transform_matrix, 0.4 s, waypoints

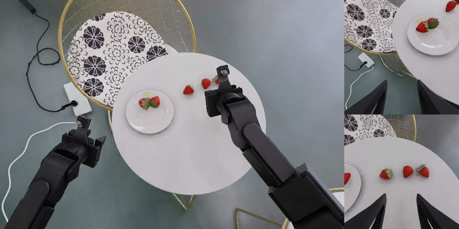R 583 -142 106, 72 16 -68, 21 -98 -1, 46. L 470 211 84, 68 -32 -66, -44 -90 -1, 46. Camera 192 30 851, 40 -5 -91, -6 -100 3
right matrix: 0.665 0.212 0.716 0.583 0.136 -0.977 0.163 -0.142 0.734 -0.011 -0.679 0.106; gripper: 0.046
left matrix: 0.590 -0.436 0.679 0.470 -0.294 -0.900 -0.322 0.211 0.752 -0.010 -0.659 0.084; gripper: 0.046

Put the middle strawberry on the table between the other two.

right matrix: 0.670 0.204 0.713 0.580 0.137 -0.979 0.151 -0.150 0.729 -0.003 -0.684 0.106
left matrix: 0.588 -0.441 0.678 0.471 -0.296 -0.897 -0.327 0.211 0.753 -0.008 -0.658 0.084; gripper: 0.047
